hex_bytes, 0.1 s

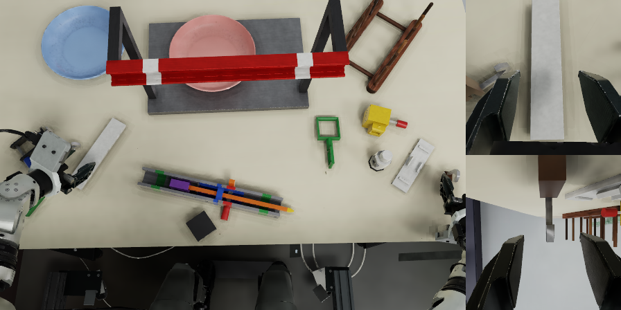R 439 772 177, 14 49 86, -99 1 16, 45. L -300 771 218, 37 70 61, 86 -1 -51, 48. Camera 830, 0 96 28, 100 0 0

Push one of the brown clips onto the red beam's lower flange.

8008008008008008008AD7FA7F881680080080078D
